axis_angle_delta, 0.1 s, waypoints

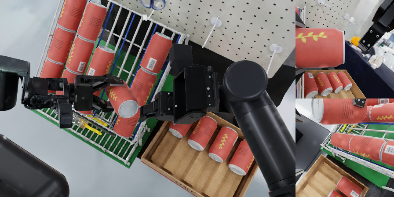R 397 -58 359, -8 31 -95, 51 -80 -30, 77. L 415 78 317, 57 -78 -27, -58 -16 -80, 64. Camera 140 -177 1111, 35 21 -91, 51 -86 0

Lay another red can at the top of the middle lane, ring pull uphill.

right position: 1.4 -4.7 -2.6; rotation: -0.36 -0.30 -0.88 6.9; gripper: 7.8
left position: 1.7 2.5 0.9; rotation: -0.52 0.56 0.65 16.2; gripper: 2.3
